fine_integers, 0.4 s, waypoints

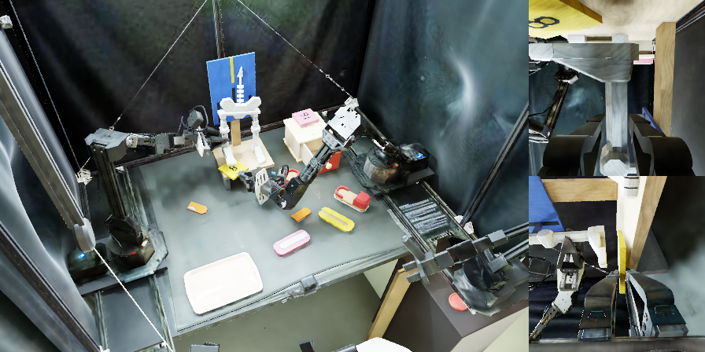R 132 48 95, 92 38 -9, -9 -3 -100, 7. L 241 66 189, -3 -98 -21, 100 -3 1, 18. Camera -826 349 1153, 63 -26 -73, -38 -92 0
13172,4784,9533,-14476,9692,-8750,741,24062,6604,18861,13878,13379,-11142,1790

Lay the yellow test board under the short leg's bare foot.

13380,4610,9317,-14478,9732,-8754,2514,23980,6916,16271,13905,13471,-11223,0
